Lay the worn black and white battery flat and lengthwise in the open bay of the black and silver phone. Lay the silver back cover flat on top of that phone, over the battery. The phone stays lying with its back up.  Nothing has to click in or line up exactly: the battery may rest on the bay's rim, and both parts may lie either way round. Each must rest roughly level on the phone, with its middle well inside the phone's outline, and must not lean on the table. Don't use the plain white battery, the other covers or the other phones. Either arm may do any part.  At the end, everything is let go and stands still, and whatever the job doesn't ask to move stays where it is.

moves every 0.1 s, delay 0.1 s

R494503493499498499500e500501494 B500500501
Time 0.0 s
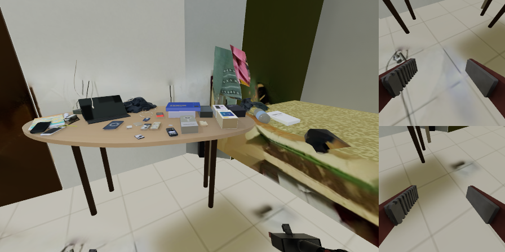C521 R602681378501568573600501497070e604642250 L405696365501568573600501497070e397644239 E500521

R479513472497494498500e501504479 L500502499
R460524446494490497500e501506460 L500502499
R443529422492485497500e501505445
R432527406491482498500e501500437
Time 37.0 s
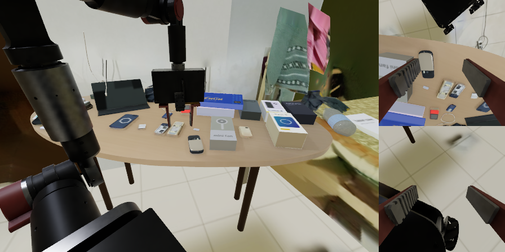C528 R591695254523581554591502459070e549642147 L490564369501600499400500491061e449485312 E547528

done
